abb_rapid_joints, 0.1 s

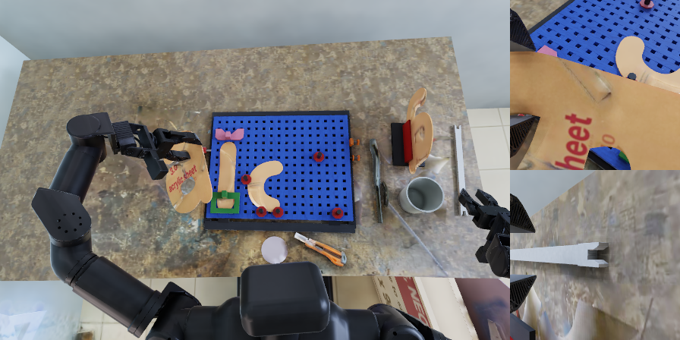R joints 75 -67 -59 -99 103 -23 -6, 366 -640 57, 71 -7 -70, 10 100 0, 43. L joints 57 127 35 -64 9 -61 -30, 507 288 177, 18 -53 -83, -46 70 -54, 65. Camera 145 -14 1127, 28 9 -95, 1 -100 -9
T_ROB_R: MoveAbsJ [75.2,-66.6,-58.7,-98.9,102.9,-23.3,-6.0], vmax, fine, tool0;
T_ROB_R: g_MoveTo 42.8;
T_ROB_L: MoveAbsJ [56.6,127.2,35.5,-64.1,9.4,-61.3,-30.0], vmax, fine, tool0;
T_ROB_L: g_MoveTo 65.2;

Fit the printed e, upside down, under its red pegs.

T_ROB_R: g_MoveTo 41.8;
T_ROB_L: MoveAbsJ [54.5,122.1,33.2,-75.3,23.5,-50.9,-30.9], vmax, fine, tool0;
T_ROB_L: g_MoveTo 49.7;
